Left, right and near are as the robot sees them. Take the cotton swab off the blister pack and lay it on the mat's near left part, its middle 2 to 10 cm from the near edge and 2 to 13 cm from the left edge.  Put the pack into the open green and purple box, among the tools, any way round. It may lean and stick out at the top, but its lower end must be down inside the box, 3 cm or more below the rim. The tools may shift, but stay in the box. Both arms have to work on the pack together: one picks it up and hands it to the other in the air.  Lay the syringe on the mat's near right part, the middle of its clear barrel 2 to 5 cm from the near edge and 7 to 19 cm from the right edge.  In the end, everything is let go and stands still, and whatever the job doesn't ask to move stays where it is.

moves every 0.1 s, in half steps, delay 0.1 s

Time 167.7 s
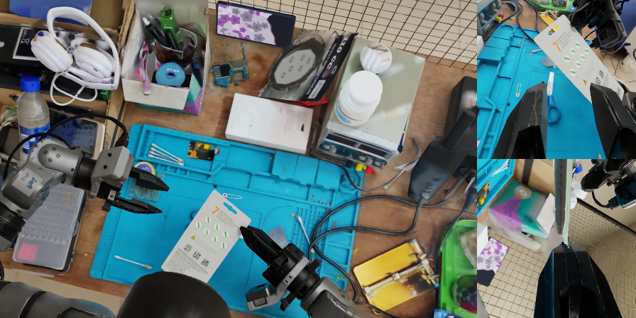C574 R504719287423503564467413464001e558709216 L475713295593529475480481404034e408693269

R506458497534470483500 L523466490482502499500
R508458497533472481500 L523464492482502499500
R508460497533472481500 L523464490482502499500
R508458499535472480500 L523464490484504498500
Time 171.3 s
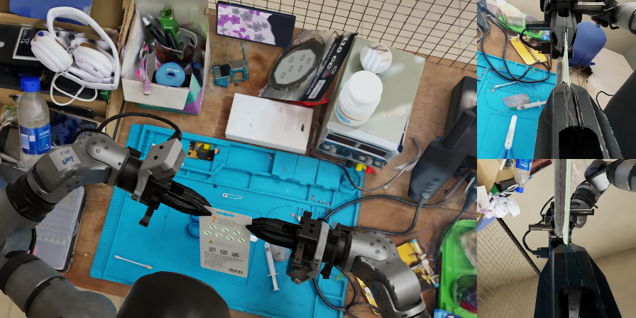C574 R505702287403504526476451416000e564699229 L493700288591521464475459413001e417696281

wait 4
R500502500500500500526
R500500500500500500526
R500502500500500500518
hold
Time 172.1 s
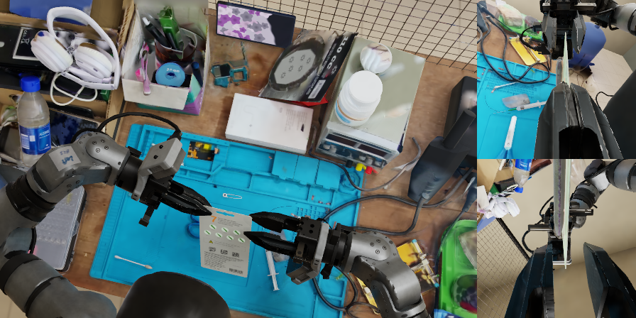C574 R505702287403504525476451416025e564699229 L493699288591520464475458413001e417696281

hold
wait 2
R529502492
R556504483
R551500488
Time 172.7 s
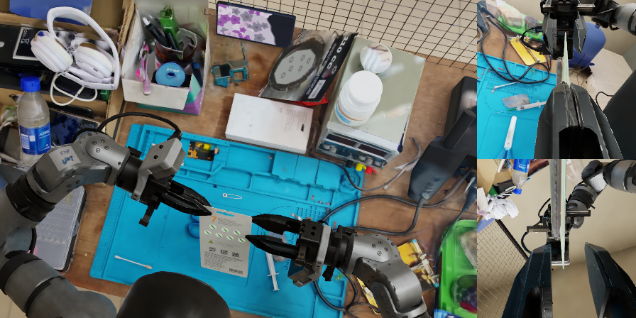C574 R508703285403504524477450417025e564698228 L493699288591520464474458413001e417696281

R532502495498506486500 L502484526505488493500
R517510495488510476500 L506468550512476488500
R511518494479512469500 L507452570518466483500
R505518493478512473500 L507446574517464481500
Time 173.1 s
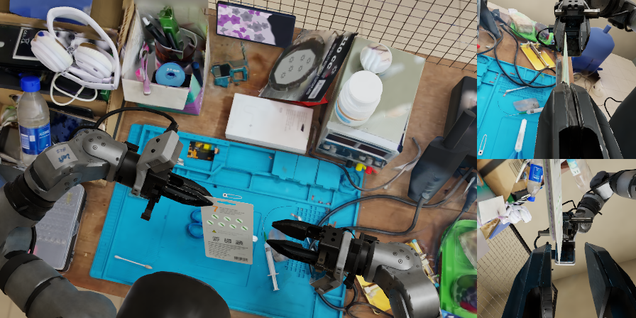C574 R514705284405515529468449420025e565693224 L493697293594519472481463409001e417696281

R501512496485508480500 L504456556512474486500
R501514496485510480500 L504456556512474486500
R501520496480512477500 L505452562514470484500
R501514496485508480500 L504458552512474486500
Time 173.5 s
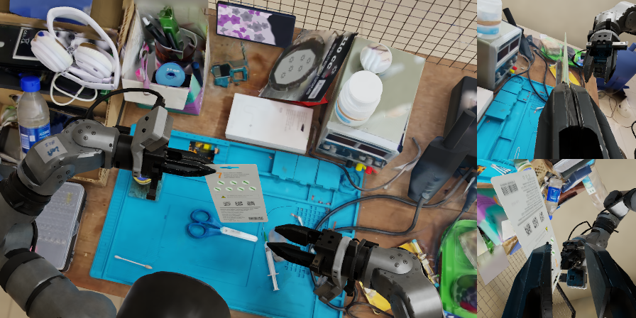C574 R515709283411532532455446429025e565686223 L495691304599513491495471404001e417695282

R501516496483508480500 L504456554514474486500
R503522495480512477500 L505452560516470483500
R503520493481510479500 L504458552514474486500
R503522491481510479500 L502458556514472486500
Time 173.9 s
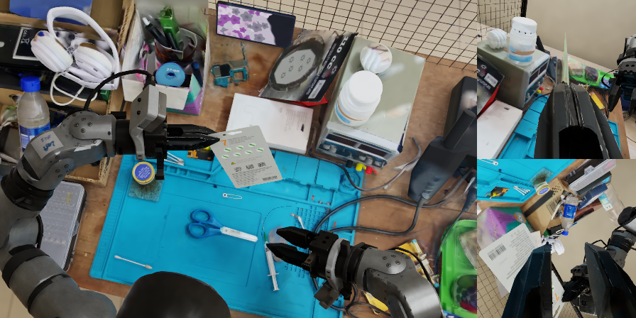C574 R515711282418547533444447436025e565682224 L496684313600505507508478403001e419696283

R505526491478512477500 L502454564516468485500
R505524491481510481500 L502458554514474488500
R504528489477512479500 L497458559516472487500
R507530491476514473500 L496456565516468485500e525512516
